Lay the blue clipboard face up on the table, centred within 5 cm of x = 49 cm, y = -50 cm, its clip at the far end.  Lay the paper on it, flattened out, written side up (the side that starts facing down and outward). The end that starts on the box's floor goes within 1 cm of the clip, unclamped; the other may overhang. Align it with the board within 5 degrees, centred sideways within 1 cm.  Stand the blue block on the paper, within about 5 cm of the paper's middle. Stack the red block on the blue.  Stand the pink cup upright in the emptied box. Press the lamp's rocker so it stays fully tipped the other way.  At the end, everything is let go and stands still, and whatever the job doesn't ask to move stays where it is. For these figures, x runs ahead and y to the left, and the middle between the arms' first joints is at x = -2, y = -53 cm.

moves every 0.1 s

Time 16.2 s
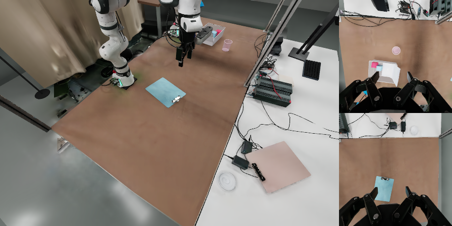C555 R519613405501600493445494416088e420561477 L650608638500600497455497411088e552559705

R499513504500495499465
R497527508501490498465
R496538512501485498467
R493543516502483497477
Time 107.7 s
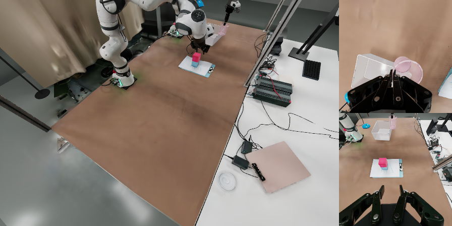C555 R558650492526585546587500451052e426562484 L649673664495600501478500402005e551559709

L477493538500481494495
L477493538499481494495
L477493538499481494495
L478493538500480494495
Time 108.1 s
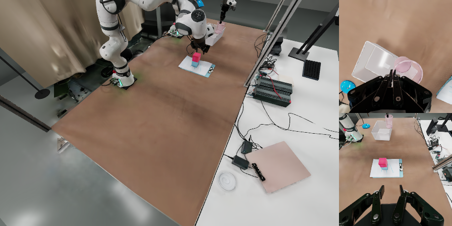C555 R558650492526585546587500451052e426562484 L640673676494600501495500400005e543556716

L478493539500480494495
L479493538500480494495
L479494538500480494495
L480495537500481493495
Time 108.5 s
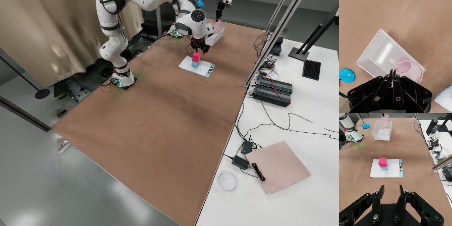C555 R558650492526585546587500451052e426562484 L633673686494600501511502401005e534555722

L481496536500481493495
L484501531500483493495
L488506527500485493495
L494515520500488494495
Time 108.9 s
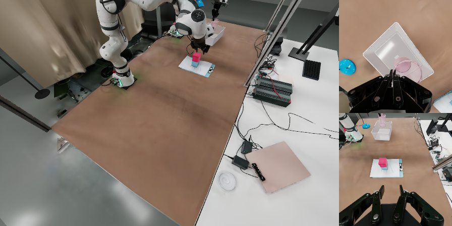C555 R558650492526585546587500451052e426562484 L625676698495600500528502404005e525556727

L498523515500491494495
L504532509500494494495
L508538505500495495495
L511540503501496495495
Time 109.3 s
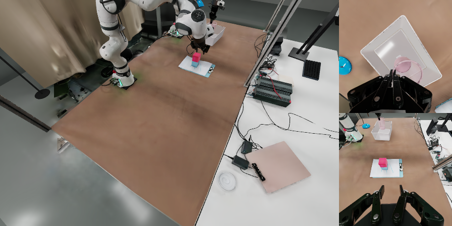C555 R558650492526585546587500451052e426562484 L622684700496600499532500405005e525556727

L513538502501497496495
L515533500501497496495
L516521500501497496495
L516516499501498496495
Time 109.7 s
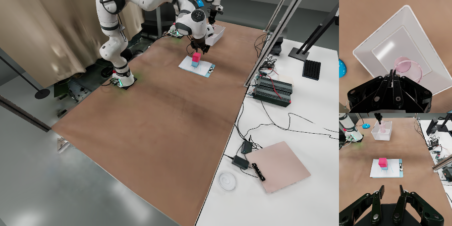C555 R558650492526585546587500451052e426562484 L621695701496600500532501405005e533555724

L516513498500498496495
L515512498500498496495
L514511497500498496495
L514510497499498496495
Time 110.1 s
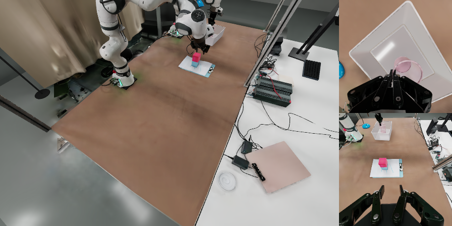C555 R558650492526585546587500451052e426562484 L622699702496600501532502405005e537555722

L514509497499498496495
L514509496499498496495
L513509496499498496495
L513506495499498496495
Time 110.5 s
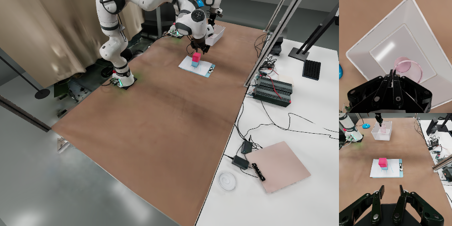C555 R558650492526585546587500451052e426562484 L622702702497600501533502406005e539556721

L513503495499498496495
L513501495498498496495
L514499495498498496495
L513499495498498496495
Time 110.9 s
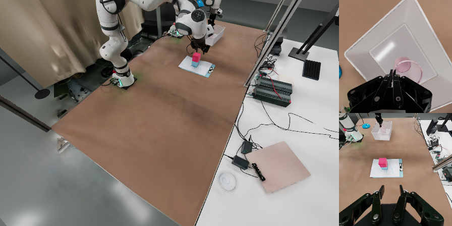C555 R558650492526585546587500451052e426562484 L622703702497600501533502406005e540556720

L513499495499498496495
L511499495499499497495
L508500497
L505500498
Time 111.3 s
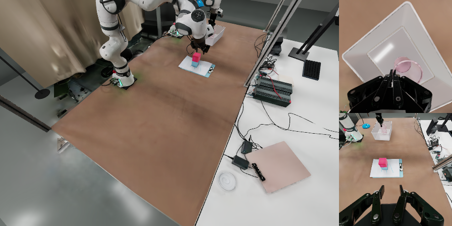C555 R558650492526585546587500451052e426562484 L624702701500600500534500406005e541556720

L504499499
L503499500
L502499500
hold
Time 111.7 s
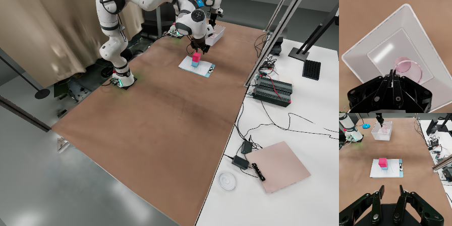C555 R558650492526585546587500451052e426562484 L625702701500600500534499406005e541556720

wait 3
L499503500
L499507500
L499509500
L500509500
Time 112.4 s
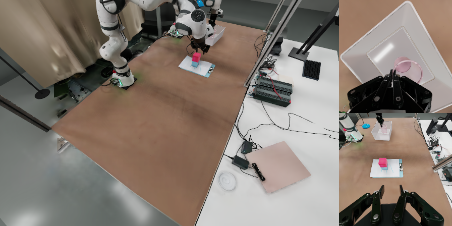C555 R558650492526585546587500451052e426562484 L625704701500600500535500406005e543556719

L501507500500500500535
L501504500500500500535
L502502500500500500534
L501501500500500499523
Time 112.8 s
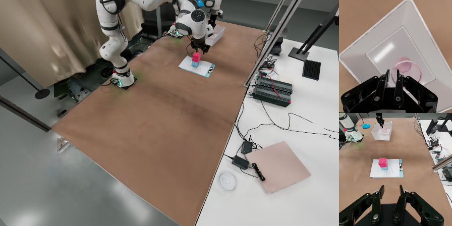C555 R558650492526585546587500451052e426562484 L625705701499600500535500406030e544556719

L501501500500501499514
hold
hold
hold
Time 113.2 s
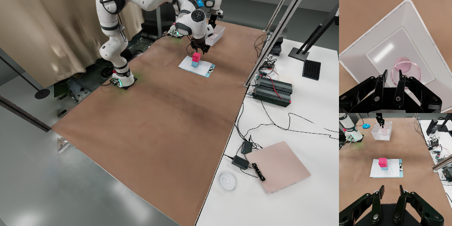C555 R558650492526585546587500451052e426562484 L625705701500600500535500406040e544556719

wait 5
L498477500
L499454500
L498441504500497502460
L497433508501494503460
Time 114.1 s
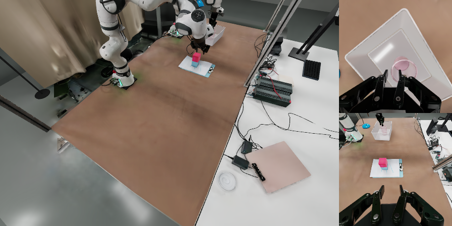C555 R558650492526585546587500451052e426562484 L626699700500600500534500406038e540556721

L495447518502487505462
L494464527503481508473
L493479533504477510483
L495488536505475512494
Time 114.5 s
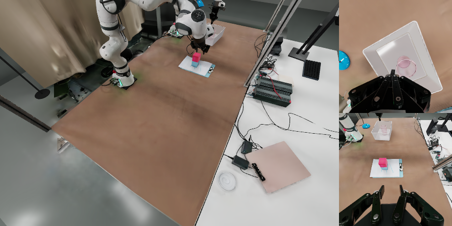C555 R558650492526585546587500451052e426562484 L625687706494600499549502413000e531555725

L496491535505474513500
L498492534505473513500
L499493533505473514500
L499494532504473514500
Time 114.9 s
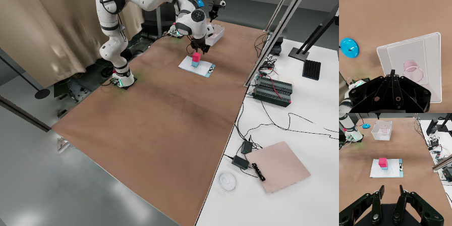C555 R558650492526585546587500451052e426562484 L624686715484599501568511428000e534555725

L499494531504473514500
L499495531505473514500
L499495531505473514500
L499496530506474514500
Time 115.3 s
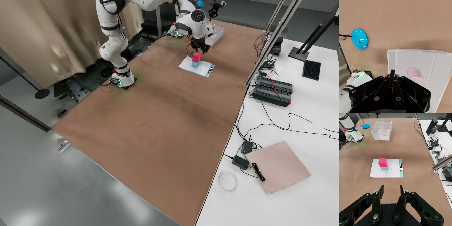C555 R558650492526585546587500451052e426562484 L623686725474597500582522447000e540556724

L499497530506474514500
L499497530507474514500
L500498531508474514500
L500499531508474514500
